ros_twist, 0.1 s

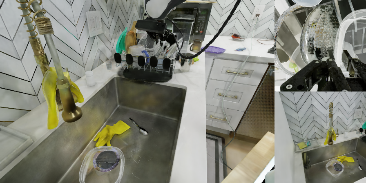R 704 -29 402, 20 -41 -89, 92 40 3, 19. Camera 85 534 618, 70 -47 -54, -56 -83 0

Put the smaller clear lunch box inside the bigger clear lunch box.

twist: {linear: {x: 0.000, y: 0.000, z: 0.000}, angular: {x: 0.00, y: 0.00, z: 0.00}}
gripper: {position: 0.000}
